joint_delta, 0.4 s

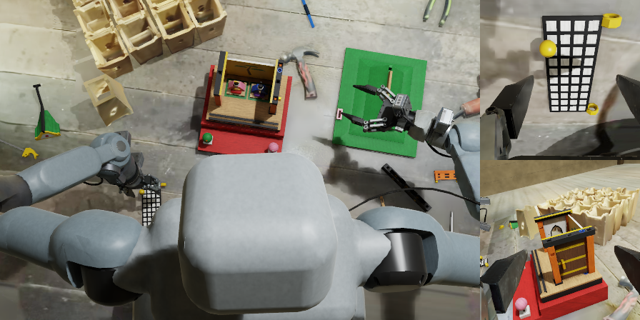R joints -75 32 10 75 54 28 -63, 368 -270 298, 43 88 -19, 89 -45 -9, 80. L joints 30 -28 61 -93 -119 37 -34, 172 284 57, -25 -13 -96, 3 -99 12, 73. Camera 13 18 1544, 17 -1 -99, -3 -100 0

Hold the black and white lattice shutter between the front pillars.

R500500500500500500500501 L488487529513504485509501
